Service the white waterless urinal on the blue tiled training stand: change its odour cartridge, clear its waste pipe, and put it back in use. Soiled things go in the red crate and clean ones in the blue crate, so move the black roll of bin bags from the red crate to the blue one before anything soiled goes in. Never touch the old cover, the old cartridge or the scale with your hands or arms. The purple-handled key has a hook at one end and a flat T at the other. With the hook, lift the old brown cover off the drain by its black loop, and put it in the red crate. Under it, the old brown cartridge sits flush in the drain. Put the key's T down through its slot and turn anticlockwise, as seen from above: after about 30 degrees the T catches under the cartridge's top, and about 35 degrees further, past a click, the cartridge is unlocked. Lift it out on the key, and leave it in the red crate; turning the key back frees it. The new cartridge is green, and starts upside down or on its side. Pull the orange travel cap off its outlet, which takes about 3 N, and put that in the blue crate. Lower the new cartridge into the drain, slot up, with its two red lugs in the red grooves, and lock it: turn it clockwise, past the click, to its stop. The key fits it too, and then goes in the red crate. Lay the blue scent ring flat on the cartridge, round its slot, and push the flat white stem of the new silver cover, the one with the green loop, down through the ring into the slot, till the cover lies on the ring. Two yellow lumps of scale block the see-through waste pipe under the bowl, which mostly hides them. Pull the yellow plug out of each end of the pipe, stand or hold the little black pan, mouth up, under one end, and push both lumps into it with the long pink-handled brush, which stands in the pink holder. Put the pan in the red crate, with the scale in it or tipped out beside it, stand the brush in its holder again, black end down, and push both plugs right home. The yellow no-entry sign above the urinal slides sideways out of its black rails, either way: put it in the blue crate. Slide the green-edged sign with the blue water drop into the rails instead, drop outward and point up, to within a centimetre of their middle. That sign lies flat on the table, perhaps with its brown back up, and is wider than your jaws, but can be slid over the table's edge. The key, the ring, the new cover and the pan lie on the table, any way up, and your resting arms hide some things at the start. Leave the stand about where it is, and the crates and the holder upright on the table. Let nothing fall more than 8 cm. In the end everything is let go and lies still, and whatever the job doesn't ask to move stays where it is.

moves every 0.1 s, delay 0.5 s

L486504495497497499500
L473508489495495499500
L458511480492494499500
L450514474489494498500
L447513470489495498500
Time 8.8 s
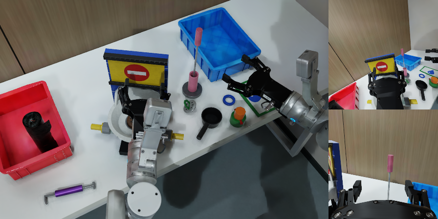C556 R536650384426498567433503426071e641655282 L483644365498494600598521503071e487652219

L449512467489497498500
L449512466488497497500
L448512466487497497500
L446514475486495495500
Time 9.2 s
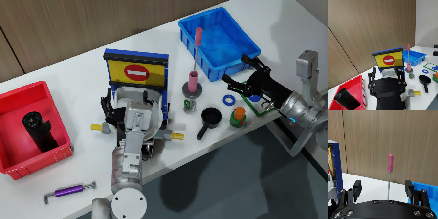C556 R536650384426498567433503426071e641655282 L466649357490508599598518508071e482649212

L442517482485493493500
L445516503485489491500
L446516520485485490500
L463509527490488491500
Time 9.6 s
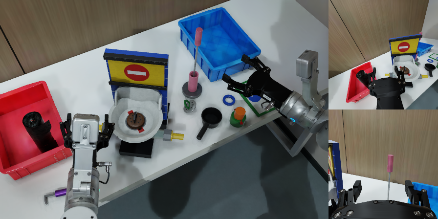C556 R536650384426498567433503426071e641655282 L445655344487527595599513509071e475644207

L474505523493491493500
L488502513497495496500
L497497506
hold
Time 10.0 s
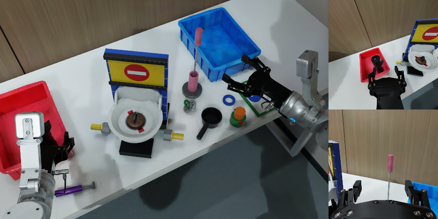C556 R536650384426498567433503426071e641655282 L424665345478550583597503524071e469640214

hold
hold
L499503505
L497506509
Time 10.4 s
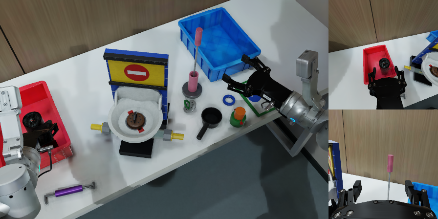C556 R536650384426498567433503426071e641655282 L419665350475555580595500530071e468639225

L496509514
L495510516500499501500
L497508514
L498506511
L498503506500500500460
L500500502500500500460
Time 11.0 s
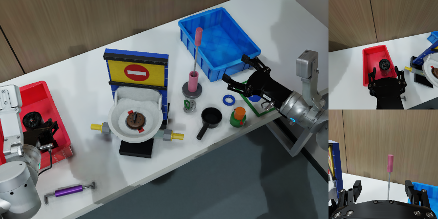C556 R536650384426498567433503426071e641655282 L417668353474555580595500531071e468639229

L501499501500500500466
L501500500500500500484
L501500500500500500488
L501500500500500500488
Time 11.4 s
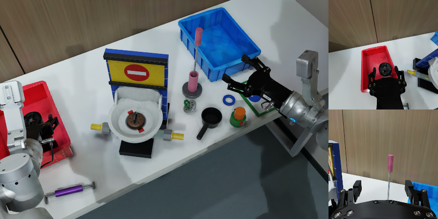C556 R536650384426498567433503426071e641655282 L416671357474555579595500531050e468638232

L500500500500500500488
hold
hold
hold
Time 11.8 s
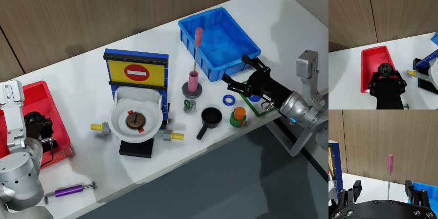C556 R536650384426498567433503426071e641655282 L416671357474555579595500531038e468638233

hold
R492501488501495502500 L500488500
R483502476503490503500 L500477500
R475506461506484501500 L498460501
R471506452509480499500 L497451501
R470506450511479497500 L508448499504503499490
R470504451514479496500 L518450495506507496490
R465503456516480499500 L537463488509513491490
R460505460517481501500 L551473483512517488490
R463504474514486504500 L557481481512519487490
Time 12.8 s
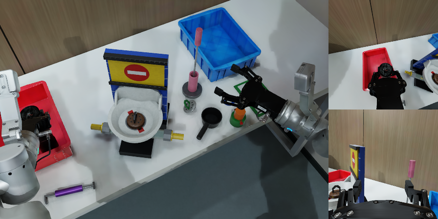C556 R527650369413490549450509414071e642655283 L417659356474556579595500531038e466637232

R470503486510491505500 L557481483512519487490e500502470
R483503495505496503500 L558481485512519486490e502502476
R494501499 L559482485512520486490
L560484485513520486490
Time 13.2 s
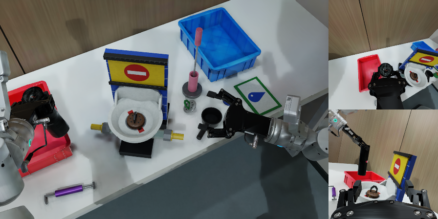C556 R512652349403484518478531408071e640654288 L433641353496546588598484513038e465636226

L560485484513520486490
L548491487510516488490
L536495491507511491490
L519498496503505495490
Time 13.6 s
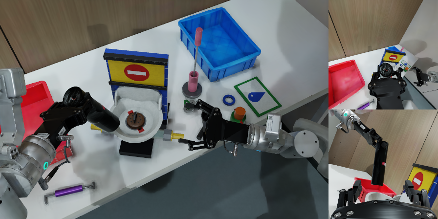C556 R505653346403478509483539409071e632655293 L458632347531526591591465479038e466638217

L507500499
hold
hold
hold
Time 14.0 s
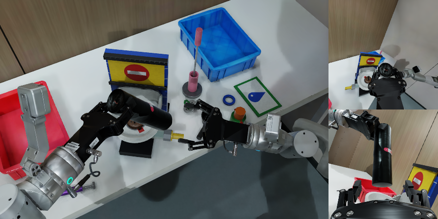C556 R505653346403478509483539409071e632655293 L479627341555505583576456453038e469641214

hold
hold
hold
R494500501501501501500
R488499503503502501500
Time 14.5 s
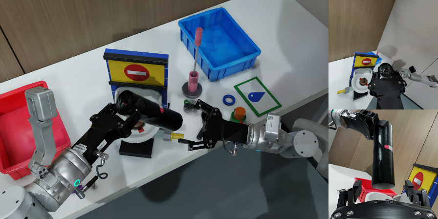C556 R505653346403478509483539409071e631655293 L480627341556504583575455452038e470642214

R484497504
R483495504
R486496503
R490497503
R495499502500501501460
R498500501500501501460
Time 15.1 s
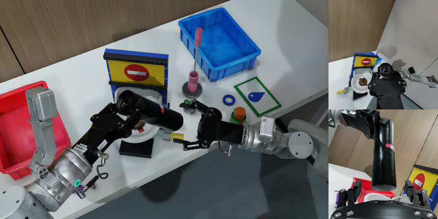C556 R501653347403477509482541411071e628656293 L480627341556504583575455452038e470642214

R500501501500500500466
R501500501500500500483
R501500501500500500483
R501500501500500500483
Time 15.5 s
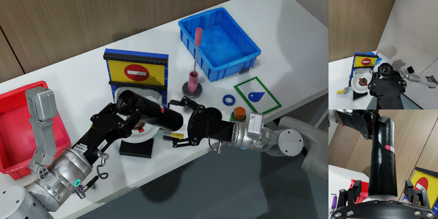C556 R496651347403476510481541411060e624656295 L480627341556504583575455452038e470642214

hold
hold
hold
hold
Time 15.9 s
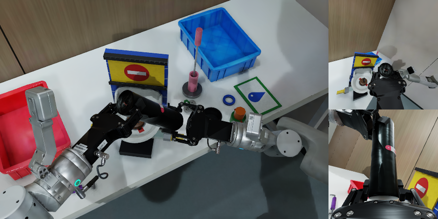C556 R496651347403476509481541411043e624656295 L480627341556504583575455452038e470642214

L500500500500500500533
L500500500500500500533
L499500500500500500524
L499501500500500500506
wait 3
L493500490
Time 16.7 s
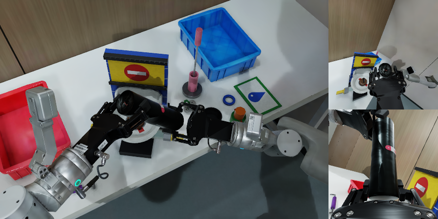C556 R496652347403476509481541411043e624656295 L480627341556504583575455451069e470641213

L486499481
R510495511496504500490 L477520480495507512495
R521491522492507500490 L473540483491514522495
R534487534488510500490 L467548491488517529491
R541485541485512500490 L470549496487519532493
R542486546484513501490 L471545499488519532491
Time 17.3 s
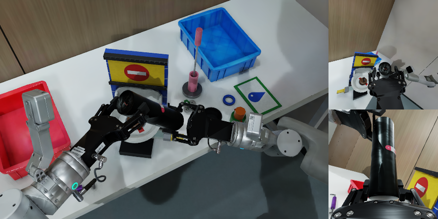C556 R496652347403476509481541411043e625656294 L477627338556503583575455451069e467638213

R540490548482513501490 L472543500488519531494e479457540
R538494551480513500490 L474542500488520531491e482449540
R536496552479513500490 L469544497487521533493
R533499553477513500490 L470543498487520533490
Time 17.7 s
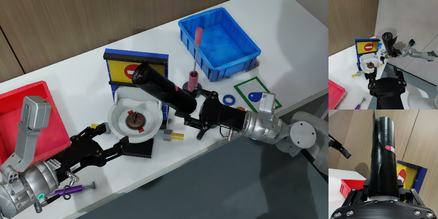C556 R510646363406480529467522408043e632655292 L466651331566546559573478435059e456623220

R531500555477513500490 L475543501488521532493
R526504556478513497490 L476546500488521531490
R523512557478513493490 L476549500487520530493
R517520555481511488490 L482540500490516524493e516495534
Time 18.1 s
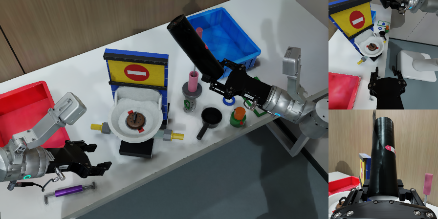C556 R524645382413491549452497413043e635655292 L456669329553578533559493420049e451611235

R513526553482509483490 L487531501493512518500e514495526
R507533549484507479490 L489514499496507510500
R500536545486505476490 L498503500499502502500
R498541540488504476490 L498499501
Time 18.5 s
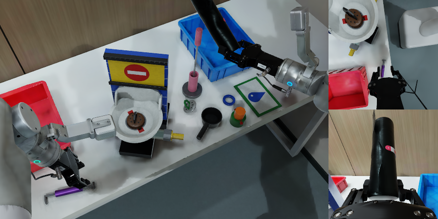C556 R536652408426522564433471432043e629651302 L443692328513599503532499405037e455605251

R497541537489504478490
R498546524492503484490 Le500492504
R498544513496501491490 Le500491504
R500545504497500496490 L497497500
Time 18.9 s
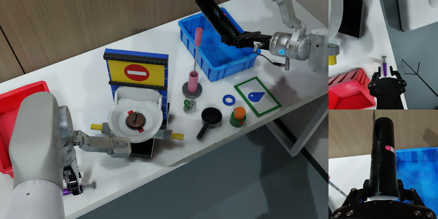C556 R540668427446558561418481445043e616641319 L441698328501600497524497403034e458604258

R500538501
R500525499
R500514498
R499505500500500500514
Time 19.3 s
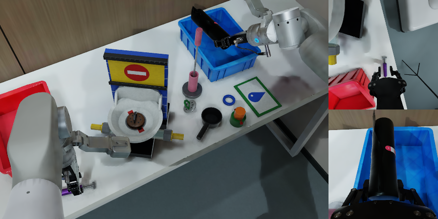C556 R539687436460572556414492450043e604628329 L440697328501600498524497403034e458603258

R499501500500500500512 Le501494504
R499500499500499500509 Le501494504
R499501499
R501502499 L502501501
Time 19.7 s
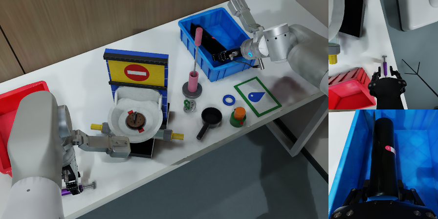C556 R539696437461573556414492450044e599624331 L440698328501600497524497403034e458602258

R501502499 L502501500
R500502499
R501503499
hold
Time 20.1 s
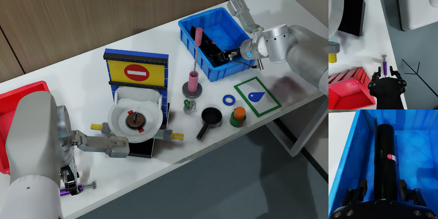C556 R539696437460573556414492449053e598623331 L440697328501600498524498403034e458601259

hold
hold
L500505500
L500510500501500501500
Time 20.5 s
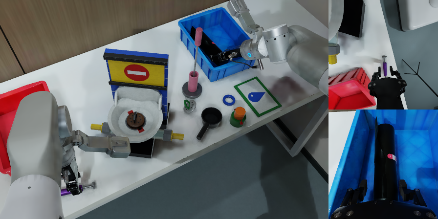C556 R539696437461573556414492449053e598623331 L440698328501600497524497403034e458601259

L501518498502500501500
L501522497502501501500
L499519495501500500500
L499514496501500500500
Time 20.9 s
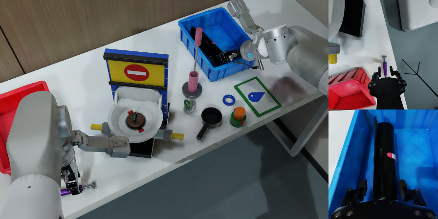C556 R539696436461573556414492449053e598623331 L440698328501600498524498403034e458601259

L500508498501500500466
L500504497500500500466
L499502497499500500479e500496501
L499501498499500500485e500496502
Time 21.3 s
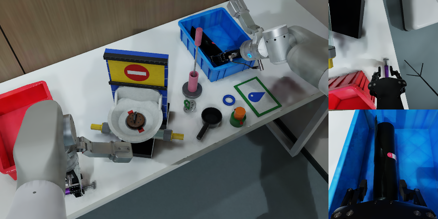C556 R539696436461573556414492449053e598623331 L440704329499600501524502403034e458603258

L498501498499501501485
L499501498500500500485
L500501498
L500501498
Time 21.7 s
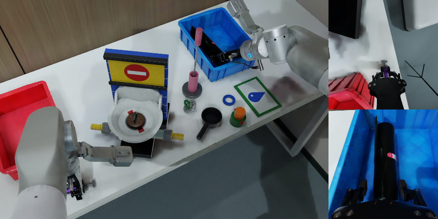C556 R539696436461573556414492449053e598623331 L441706329500600502524502403016e458604258

hold
hold
R502489497 L500490499
R504477495 L500480499
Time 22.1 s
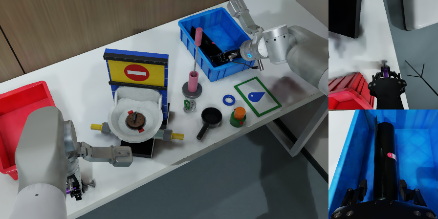C556 R539696436461573556414492449053e598623331 L440706328500600502524502403016e458604258

R509463492 L504464510507495495490
R510452490 L509455517513491489490
R515449480504499502500 L511453523520486484490
R521451471506497503500 L515456527523483481490
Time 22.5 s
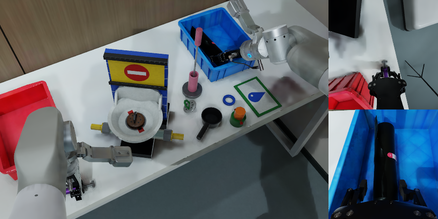C556 R539693435461574555414492449053e601626330 L441705327500600501524501403016e456602256

R529469457509493504500 L516457525524483480490
R533479450511491506500 L517455524524484480490
R536489445511491506500 L516453522524484480490
R535486445512491506500 L516452522524484480490
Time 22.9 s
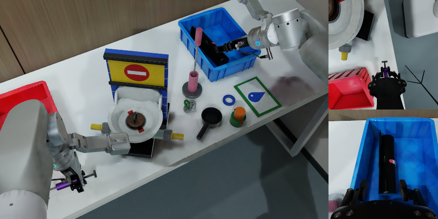C556 R542675430459572556415493448053e612634325 L446690333514597519537513408016e452598248

R536487443511491505500e573496451 L517454521524484481490
R536487444511491505500e571485449 L517456521524484481490
R529492456509493503500 L519462521523484479490
R522496465505495501500 L519468521522484479490
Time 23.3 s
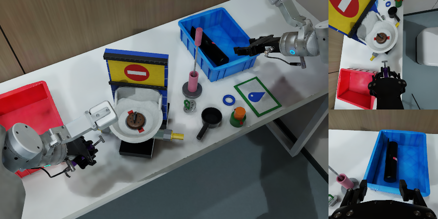C556 R554662409445557561423494436053e638644308 L454669346532572561567528431016e447599231

R512498482502497500500 L520481521521484478490
R505501495 L522491521520484476490
L520501516515488480490
L516503513511492485490
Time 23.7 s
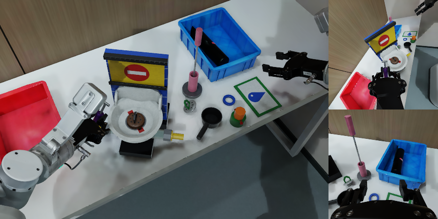C556 R566657389434543561432499427053e659643292 L461650356529535589589525461016e447605223

L506501508505496493490
L503500503
L498497501e502505498
L498497501e502504498
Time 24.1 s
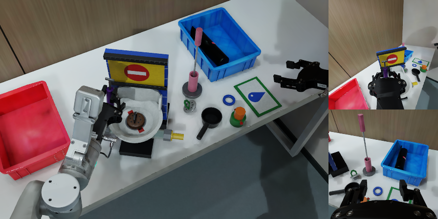C556 R568656386432542560433499426053e664641286 L468646364515504599599504485016e450614223

hold
hold
L499497501
L499498501
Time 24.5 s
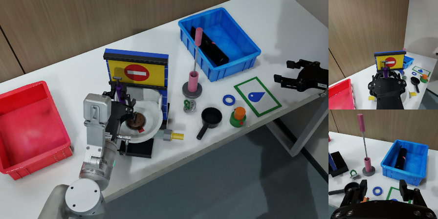C556 R568656386433542560433500426053e664641286 L469647365513501599599501487016e452618225

hold
hold
hold
hold
